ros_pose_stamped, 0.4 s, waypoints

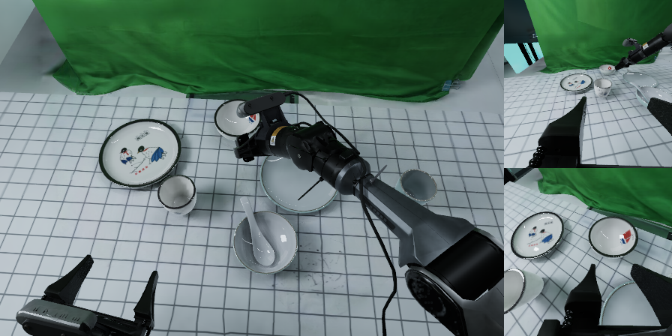R 491 94 83, 51 46 -73, 57 -82 -11, 61. L 176 273 158, 96 -13 -25, -14 -99 -5, 99. Camera 85 63 676, 49 4 -87, 8 -100 0
right_pose: {position: {x: 0.4914, y: 0.0941, z: 0.0833}, orientation: {x: -0.892, y: -0.258, z: -0.334, w: 0.160}}
right_gripper: {position: 0.0611}
left_pose: {position: {x: 0.1763, y: 0.2734, z: 0.1584}, orientation: {x: 0.788, y: -0.071, z: 0.611, w: 0.026}}
left_gripper: {position: 0.0988}

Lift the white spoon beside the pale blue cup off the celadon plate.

right_pose: {position: {x: 0.5409, y: 0.0165, z: 0.0727}, orientation: {x: -0.931, y: -0.207, z: -0.293, w: 0.064}}
right_gripper: {position: 0.0619}
left_pose: {position: {x: 0.1763, y: 0.2733, z: 0.1585}, orientation: {x: 0.788, y: -0.071, z: 0.611, w: 0.026}}
